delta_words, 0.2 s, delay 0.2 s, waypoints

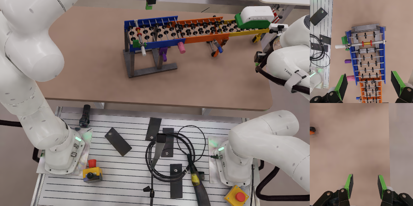R 506 873 580, 2 98 21, 100 0 -8, 50. L -25 621 688, -9 100 -2, -22 0 98, 84. Camera 1010, 1 92 40, 100 -1 0

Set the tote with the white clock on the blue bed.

done
